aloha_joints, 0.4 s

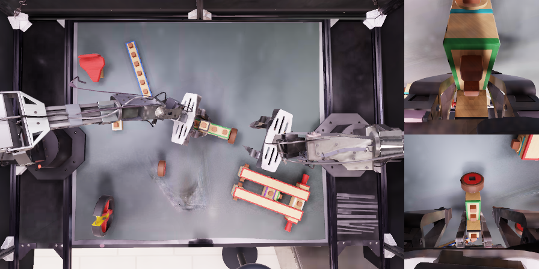R joints 3 -18 39 -11 47 -152, 22 -140 145, 11 37 -92, -95 32 2, 53. L joints 14 18 24 -49 21 -111, 56 -20 44, -18 -57 -80, 96 -29 -1, 31. Camera 0 -1 846, 4 -1 -100, -1 -100 1
[0.243, 0.317, 0.414, -0.847, 0.374, -1.932, 0.58, 0.050, -0.308, 0.684, -0.193, 0.827, -2.659, 0.98]

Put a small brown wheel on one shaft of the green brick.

[0.236, 0.316, 0.411, -0.824, 0.379, -1.942, 0.88, 0.055, -0.286, 0.692, -0.191, 0.822, -2.663, 1.00]
